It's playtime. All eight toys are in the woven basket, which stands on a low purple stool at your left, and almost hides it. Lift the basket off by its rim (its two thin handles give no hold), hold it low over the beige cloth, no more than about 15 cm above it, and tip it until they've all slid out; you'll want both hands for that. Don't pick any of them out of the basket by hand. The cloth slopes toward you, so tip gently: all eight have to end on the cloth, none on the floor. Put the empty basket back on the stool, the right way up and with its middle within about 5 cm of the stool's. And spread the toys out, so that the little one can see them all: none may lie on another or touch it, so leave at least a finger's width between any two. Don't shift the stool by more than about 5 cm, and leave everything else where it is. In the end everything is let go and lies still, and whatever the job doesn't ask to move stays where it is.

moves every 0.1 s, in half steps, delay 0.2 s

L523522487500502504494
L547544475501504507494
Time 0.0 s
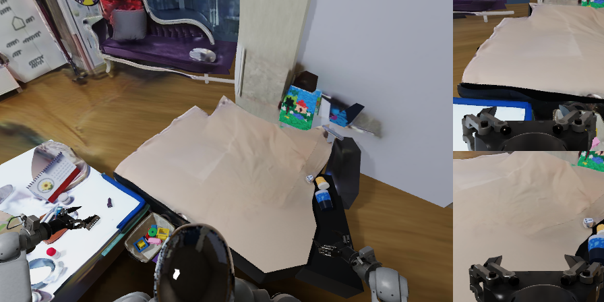C549 R602745343470560574592498539097e599711201 L345743371539558572589497454097e358715236

L574566461501506512486
L588576455502508514489
L597580451502508514483e545514426
L597580451502508514489e544506428
L600582450500510513483
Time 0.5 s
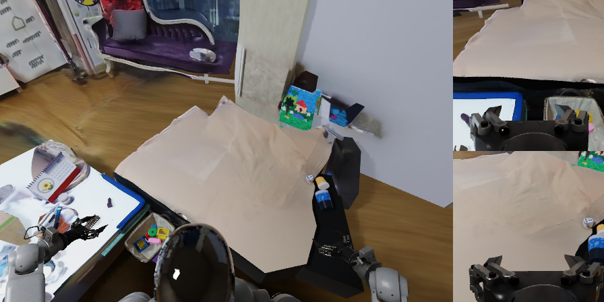C549 R602745343470560574592498539097e599711201 L360758362535560572587508451079e366721224

L600582450500510513489
L599580452502508514483
L599578452502508514488
L600580450501508512483
L598580449501508512489
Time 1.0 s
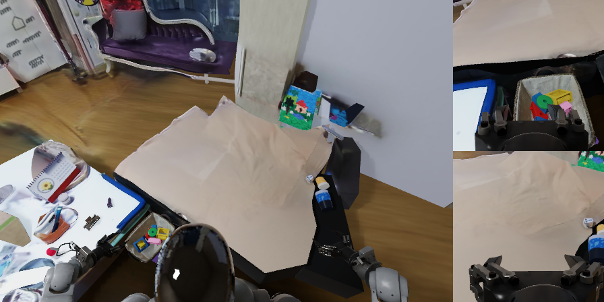C549 R602745343470560574592498539097e599711201 L382779350530564570582521446055e377722209

L594576452501508512484
L594572454501508512489
L576558462500506509488
L561546468500504504494
L532522485
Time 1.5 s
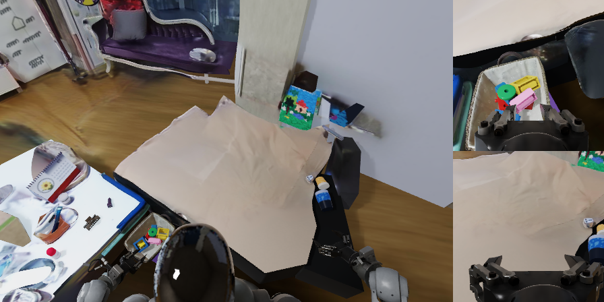C549 R602745343470560574592498539097e599711201 L403798339526567569575531442034e386721200

L515508492
hold
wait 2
L517522520
L530544542
L531554554
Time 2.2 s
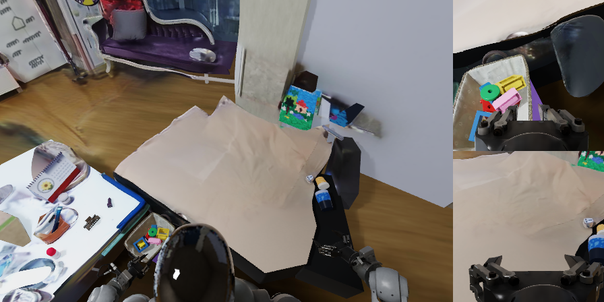C549 R602745343470560574592498539097e599711201 L408802338526567570575532442031e387723201

L524556555
L517550549
L514544543
L511538535
L509534531
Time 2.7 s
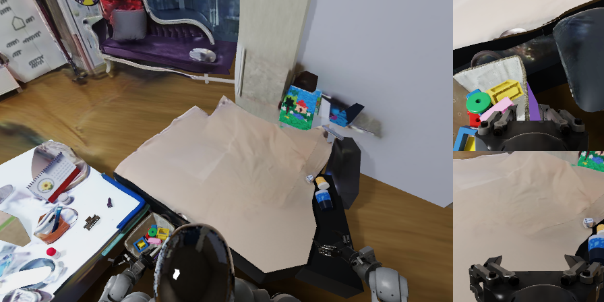C549 R602745343470560574592498539097e599711201 L414814351526567570575532442031e383735212

L503520520499500502469
L498508508499500502469
L497502501500500500480
hold
hold
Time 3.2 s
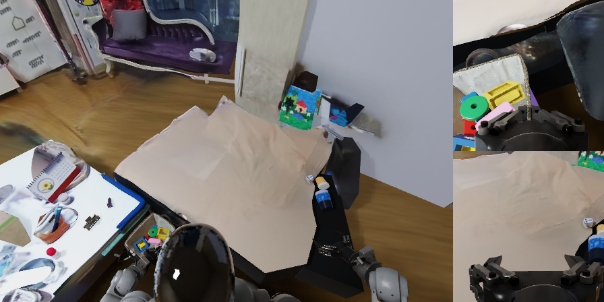C549 R602745343470560574592498539097e599711201 L415818355526567570575532442005e382740217

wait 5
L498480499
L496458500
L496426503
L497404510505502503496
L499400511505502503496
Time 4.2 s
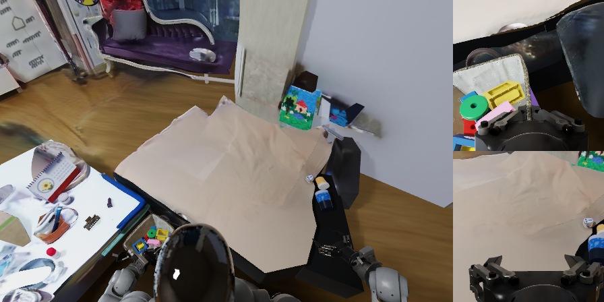C549 R602745343470560574592498539097e599711201 L414813353526569568575530441005e382738216

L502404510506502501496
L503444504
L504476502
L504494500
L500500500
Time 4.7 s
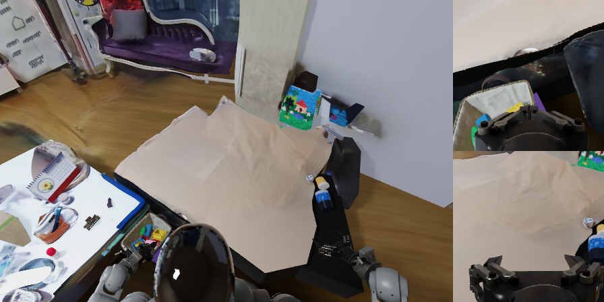C549 R602745343470560574592498539097e599711201 L413798354525567569574532441000e380733213

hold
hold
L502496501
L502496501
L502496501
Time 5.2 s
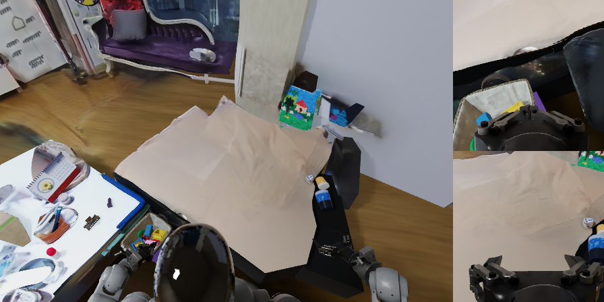C549 R602745343470560574592498539097e599711201 L413798354526567569574532441000e380732212

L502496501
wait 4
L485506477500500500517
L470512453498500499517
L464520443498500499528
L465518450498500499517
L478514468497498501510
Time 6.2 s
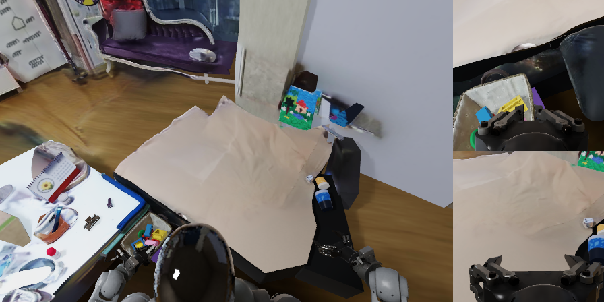C549 R602745343470560574592498539097e599711201 L409799347527566570574533441020e382729208

L491504491
hold
hold
hold
hold
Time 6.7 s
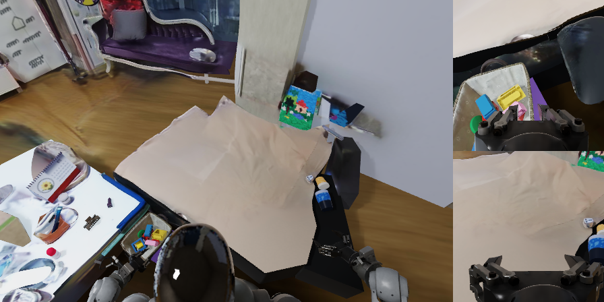C549 R602745343470560574592498539097e599711201 L406800343526567569574532441030e384728206

L516522522
L533540541
L534552551
L527554552
L519550546
L516544540
L512540533
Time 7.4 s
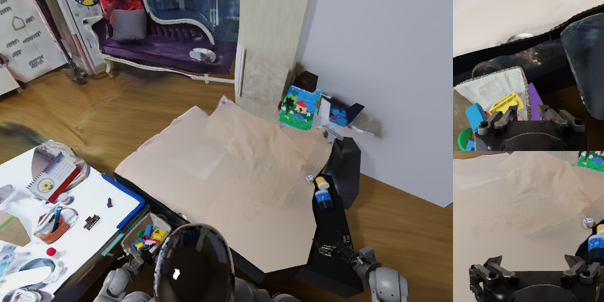C549 R602745343470560574592498539097e599711201 L413810354526567570574533442030e381736214

L510536530
L505522516498502499471
L502510505500500500471
L500504500500500500481
L504504497
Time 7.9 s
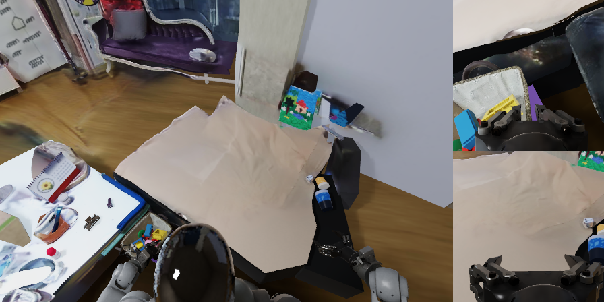C549 R602745343470560574592498539097e599711201 L415817361526567570574532441013e381743222

hold
hold
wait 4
L499480497
L497458496
L493426501
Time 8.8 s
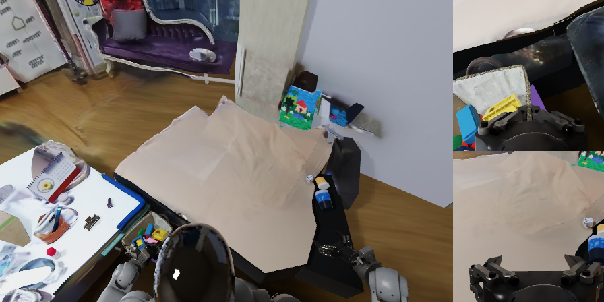C549 R602745343470560574592498539097e599711201 L415817361526567569574532441005e381743222

L491404509
L492402512
L491406509
L494440508
L495470509
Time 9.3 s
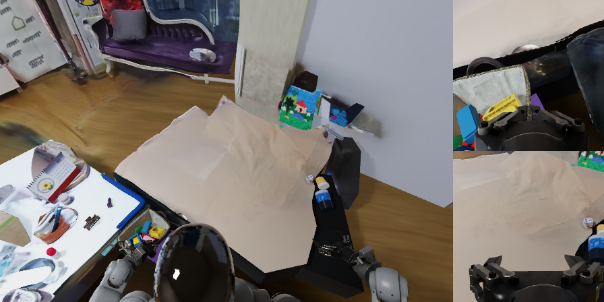C549 R602745343470560574592498539097e599711201 L414800359527568568575530440005e378738220

L496490507
L495490506
L495490506
L495490509
L496490507
L497492505
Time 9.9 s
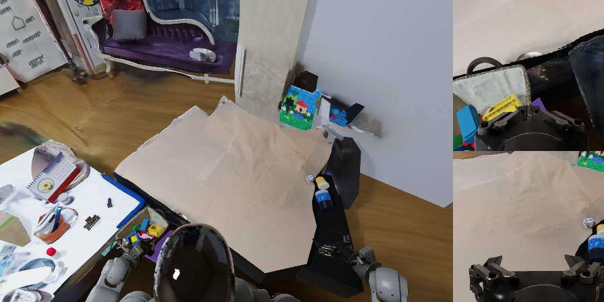C549 R602745343470560574592498539097e599711201 L414797360526568569574531441005e378737219

L498496504
hold
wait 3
L511468522
L521436542
L548420574502500496496
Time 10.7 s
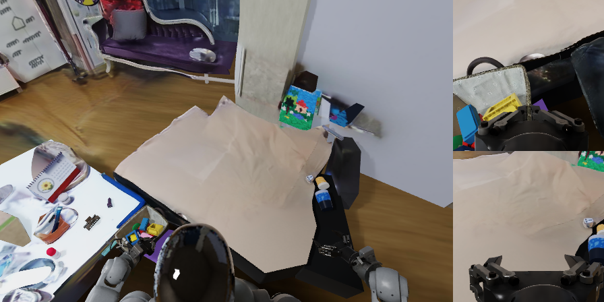C549 R602745343470560574592498539097e599711201 L413795361525568569575531441005e374735225

L565428587500498496496
L582444598500496496496e359362700
L580468597496496500496e392364723
L579482599491492500496e448402720
L574480610492490498496e487428714
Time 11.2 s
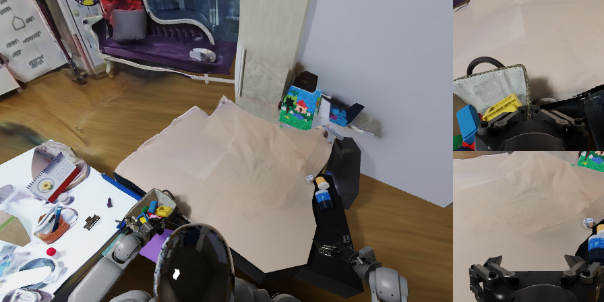C549 R602745343470560574592498539097e599711201 L431778382528565570577528443005e359727254

L580474624494488499496e512430722
L585468640493486501496e535432729
L594462654493486501496e559434735
L599456661494486504496e579434727
L599450658497486501496e592442698
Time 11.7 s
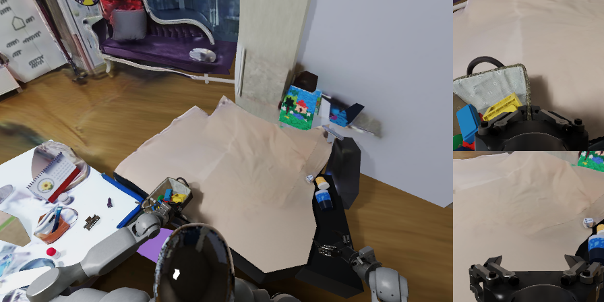C549 R602745343470560574592498539097e599711201 L449774402528567568582519447005e360717292

L589452638497490496496e591464646
L575468613490488484496
L574468605489486474496
L570460604486484461496
L566456599483482453496e565488553
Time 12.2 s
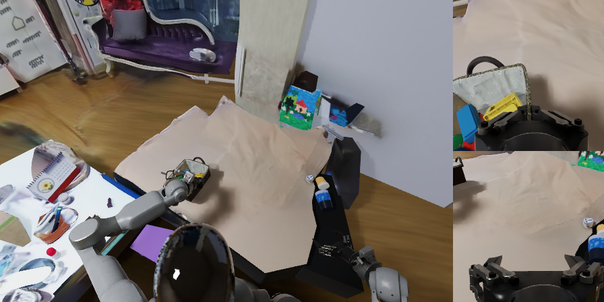C549 R602745343470560574592498539097e599711201 L474764433529569566589507454005e379710327

L552460592482482452496e554482544
L546464586483484453496
L537474564483488453496
L534476544484492452496
L528482528486496452496e511506505
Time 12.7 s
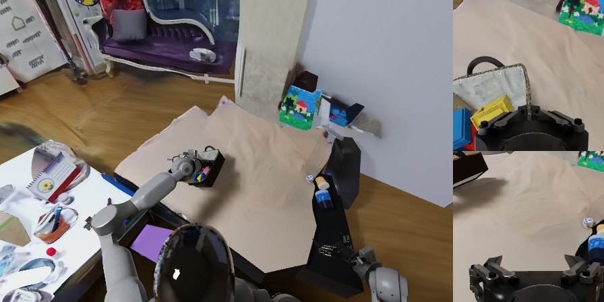C549 R602745343470560574592498539097e599711201 L490754453550562561587463467005e392710338

L528484521486496452496e508506502
L529488513485498454496
L535490507486498452496
L549494496488500453496
L555494490489502456496
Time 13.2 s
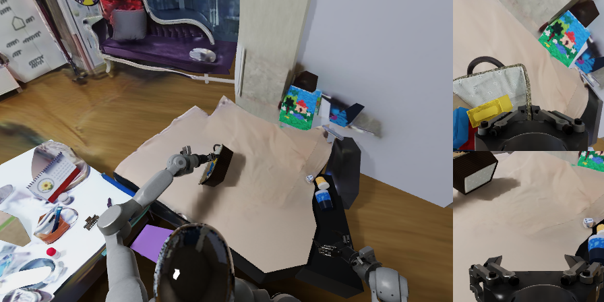C549 R602745343470560574592498539097e599711201 L497750457571544555564427477005e396715338

L571492480490502463496
L578490475492500471496
L591486463493502474496e526524502
L598486458494504477496e530524502
L597492455495504479496
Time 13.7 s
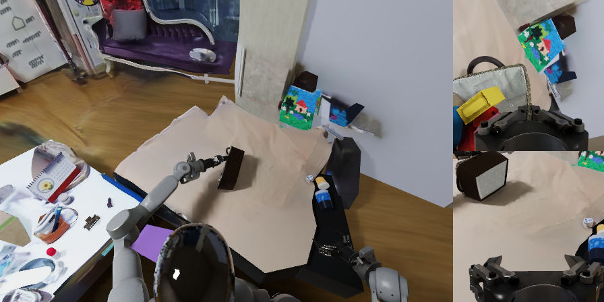C549 R602745343470560574592498539097e599711201 L513749453581527553541410484005e402724338

L597494451495504479496
L594492449497504480496
L594492447496504482496
L596496444494504481496
L595496443496502482496e548550486
